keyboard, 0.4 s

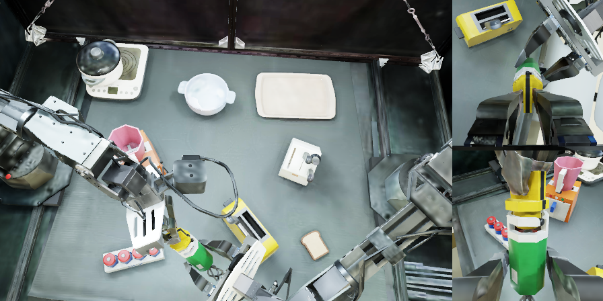R -44 699 104, -71 53 47, 56 1 83, 38. L -79 635 127, 42 86 -29, 17 -39 -91, 9. Camera 877, 2 91 41, 100 -2 0

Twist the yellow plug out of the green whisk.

R> x38 L> a2 r3 w1 x9
